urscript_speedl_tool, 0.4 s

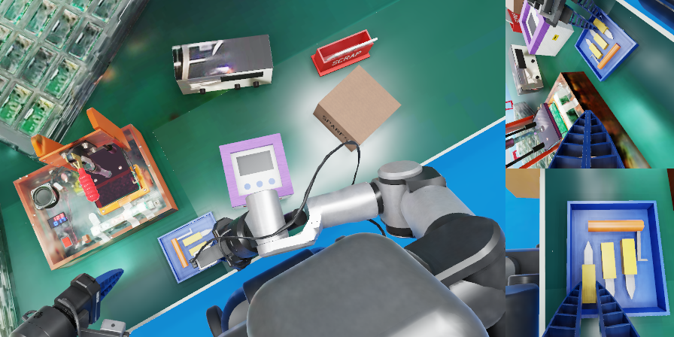R -87 1053 -38, -44 87 -22, -45 -1 89, 16. L -292 908 -80, 43 73 53, -20 64 -74, 0. Camera 1071, 0 99 16, 100 0 0

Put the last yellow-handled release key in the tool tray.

speedl(in_tool([0.000, 0.000, 0.000, 0.00, 0.00, 0.00]), a=5) # right
rq_move(177) # right
speedl(in_tool([0.000, 0.000, 0.000, 0.00, 0.00, 0.00]), a=5) # left
rq_move(254) # left
